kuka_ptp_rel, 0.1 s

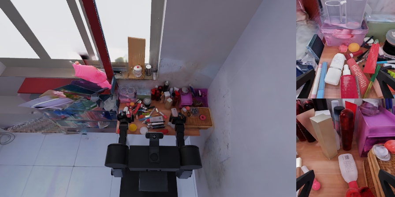R joints 4 5 -1 -104 -6 -1 32, 447 -233 120, 93 -1 -36, -1 -100 -1, 99. L joints -4 -5 1 105 5 1 -33, 445 228 122, 93 0 -38, 1 -100 1, 99. Camera -155 45 1352, 53 -1 -85, 2 -100 2

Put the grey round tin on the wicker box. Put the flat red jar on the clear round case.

R: PTP_REL {A1 -0.54, A2 -0.26, A3 0.49, A4 0.17, A5 0.19, A6 0.30, A7 0.83}
L: PTP_REL {A1 -0.34, A2 -0.68, A3 0.23, A4 0.39, A5 0.33, A6 -0.99, A7 -0.46}
